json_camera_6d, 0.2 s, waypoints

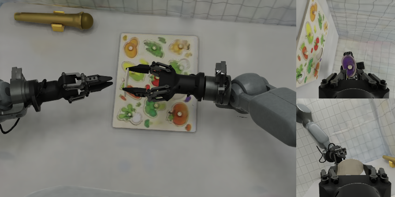R -50 -49 994, -99 -10 4, 10 -80 59, 66. L -100 -43 984, 98 -17 11, 2 -46 -89, 25. Camera 1086, 0 -31 -95
{"right": {"position": [-0.050, -0.049, 0.994], "rotation": [0.024, -0.589, -0.808, 0.103, -0.802, 0.588], "gripper": 0.066}, "left": {"position": [-0.100, -0.043, 0.984], "rotation": [-0.203, -0.871, 0.447, 0.016, -0.459, -0.888], "gripper": 0.025}}

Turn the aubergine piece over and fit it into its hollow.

{"right": {"position": [-0.049, -0.052, 0.991], "rotation": [0.033, -0.586, -0.810, 0.106, -0.804, 0.586], "gripper": 0.025}, "left": {"position": [-0.100, -0.043, 0.984], "rotation": [-0.203, -0.871, 0.447, 0.016, -0.459, -0.888], "gripper": 0.024}}
